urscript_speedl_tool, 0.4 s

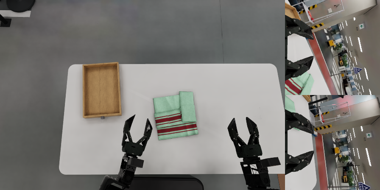R 423 888 132, -11 8 99, 98 17 9, 61. L -6 900 139, 26 4 97, 92 30 -25, 59. Camera 1099, 0 97 26, 100 0 0

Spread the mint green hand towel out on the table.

speedl(in_tool([-0.016, -0.005, -0.006, 0.03, -0.33, 0.09]), a=5) # right
rq_move(126) # right
speedl(in_tool([-0.025, 0.025, 0.017, -0.82, -0.05, 0.84]), a=5) # left
rq_move(129) # left
